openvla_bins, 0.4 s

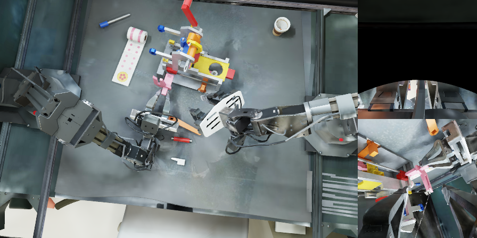R 50 -43 786, -56 -21 80, -73 58 -35, 49. L -47 -81 890, 30 -94 17, -96 -29 5, 15. Camera 919, 1 -19 -98

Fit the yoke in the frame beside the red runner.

128 128 128 128 128 128 213 129 123 129 127 127 130 47
